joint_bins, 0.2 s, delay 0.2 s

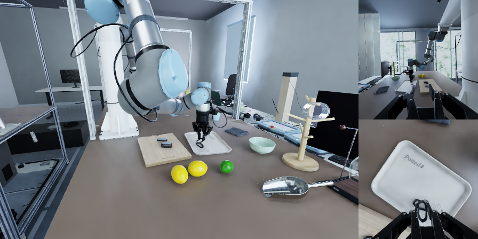R joints 45 -80 98 -73 120 27, 460 -408 52, 0 0 -100, 46 -89 0, 30. L joints -34 -108 -80 -224 -113 -24, 349 178 279, -1 -100 0, -100 1 0, 46. Camera 49 -1247 464, 29 91 -31, 95 -31 0

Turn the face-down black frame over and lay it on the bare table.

125 130 126 144 126 127 0 128 128 128 128 128 128 134
